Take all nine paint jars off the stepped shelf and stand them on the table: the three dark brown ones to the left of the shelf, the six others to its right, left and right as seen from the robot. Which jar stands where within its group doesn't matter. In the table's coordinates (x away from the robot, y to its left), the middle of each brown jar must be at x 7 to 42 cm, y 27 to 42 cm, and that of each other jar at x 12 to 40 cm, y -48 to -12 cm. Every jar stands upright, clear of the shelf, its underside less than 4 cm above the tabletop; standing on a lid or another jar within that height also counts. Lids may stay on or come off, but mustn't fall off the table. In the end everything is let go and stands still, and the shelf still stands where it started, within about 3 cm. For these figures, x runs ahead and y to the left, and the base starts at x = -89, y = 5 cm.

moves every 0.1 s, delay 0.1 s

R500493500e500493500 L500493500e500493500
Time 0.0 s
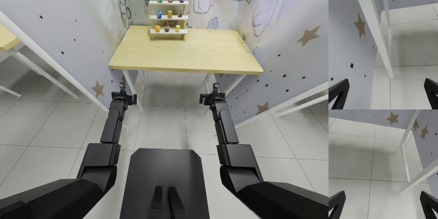C561 R579628351513552584599485493099e580606233 L439630354493553584599517498099e430606236

R503489497e501486498 L499490497e499486498
R503482497e501479498 L499483497e499479498
R502475498e501474499 L500476498e500474499
R502470499e501469500 L500472499e500469499
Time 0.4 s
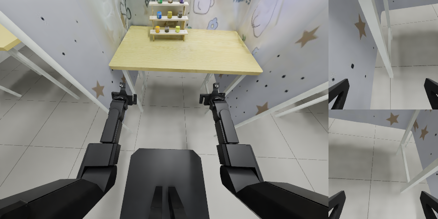C561 R579627351513552584599485493099e580605233 L439629354493553584599517498099e430606236

R501466500e501465500 L499468499e499465499
R501461500e500461500 L500464498e500461498
R500459500e500458499 L500461499e500458498
R501458500e500454499 L500460499e500454498
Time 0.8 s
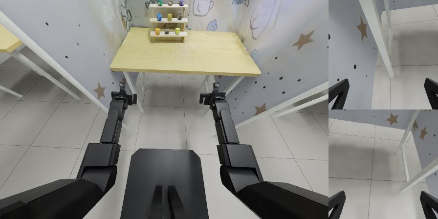C562 R581624349512553584599486494099e583604231 L440626350491554584599517500099e433604233

R501459501e499450499 L499461499e500450498
R500459501e498446499 L499460500e501446498
R500460500e497443498 L499460500e502442498
R500458500e495439498 L500459500e504439498
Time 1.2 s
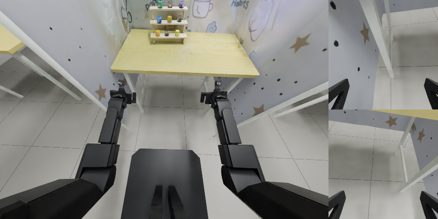C561 R580620350511554583599486496099e585603233 L439621349490555583599517501099e432603233

R500457501e494436498 L500458501e505435498
R500464502e493439498 L500465501e506438498
R500471502e492442497 L499472502e507442498
R500469501e491439497 L499471501e508438497
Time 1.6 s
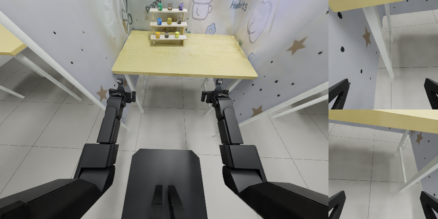C562 R580618349511553584599486496099e585603233 L439619349490554584599517501099e431603233

R500473501e491442497 L498473500e507441497
R500468501e491438497 L499469500e508437497
R500472501e491441497 L498473500e508440497
R500467501e491437497 L499469501e508436497
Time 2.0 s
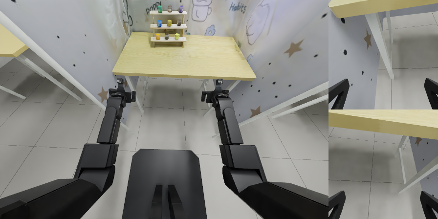C561 R578621347513554583599486494099e581606230 L437623350491554584599517499099e427607233

R500471501e491440497 L498472500e507439497
R500473502e491443497 L499475501e508442497
R500470501e491439497 L499471501e508438497
R501473501e491442497 L499474500e508441497
